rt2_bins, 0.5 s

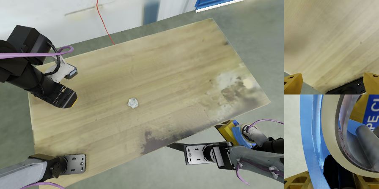R -8 -536 -10, -15 -13 -98, 50 -87 3, 39. L 241 247 172, 0 0 -100, -50 -86 0, 70. Camera 88 -6 610, 31 -5 -95, -7 -100 3

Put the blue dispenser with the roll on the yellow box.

0 127 128 128 129 128 128 255 128 128 128 128 128 128 61
